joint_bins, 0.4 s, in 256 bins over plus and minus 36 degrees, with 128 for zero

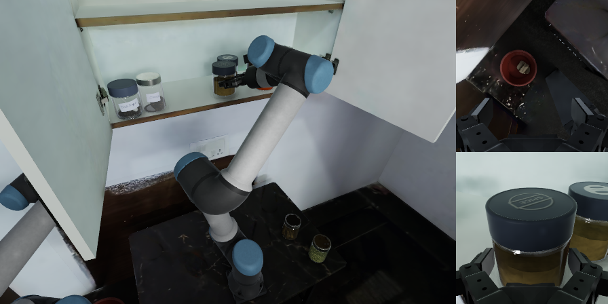R joints -255 -105 52 -3 -25 -127, 386 -361 767, 82 47 -34, 50 -87 0, 80. L joints -204 -116 115 -89 -90 17, 334 303 320, -1 0 -100, -66 -75 0, 85. Camera -432 -77 1099, 75 -26 -61, -32 -95 0

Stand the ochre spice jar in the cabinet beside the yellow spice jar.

129 125 135 124 128 129 165 128 128 128 128 128 128 255
